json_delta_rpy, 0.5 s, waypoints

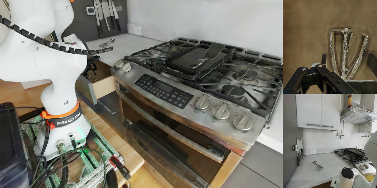R 320 487 -166, 23 0 -97, -97 -1 -23, 72. Camera -56 -513 371, 55 60 -59, 73 -69 -2

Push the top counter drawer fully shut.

{"arm": {"position": {"x": -2.5, "y": -0.1, "z": 112.5}, "rotation": {"roll": -0.2, "pitch": 0.0, "yaw": 0.0}, "grip": 0.55}}
